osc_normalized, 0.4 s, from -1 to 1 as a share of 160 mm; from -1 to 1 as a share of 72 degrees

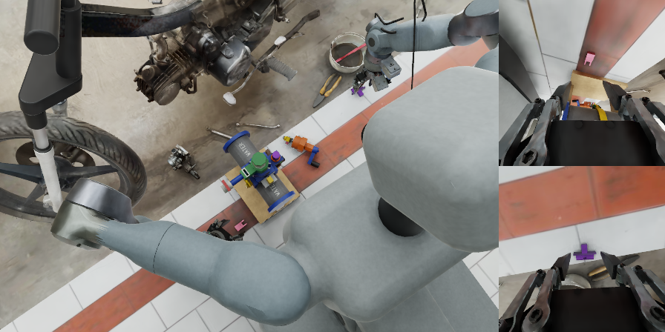R 365 -454 53, -8 0 -100, 9 100 -1, 60. L 180 199 102, 9 -52 -85, 94 34 -11, 59. Camera 48 229 1376, 21 -13 -97, -53 -84 0

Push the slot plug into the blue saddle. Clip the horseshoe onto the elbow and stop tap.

[0.005, -0.001, -0.001, -0.002, 0.000, 0.003, -0.19, -0.004, 0.076, -0.239, -0.012, -0.072, -0.155, -0.18]
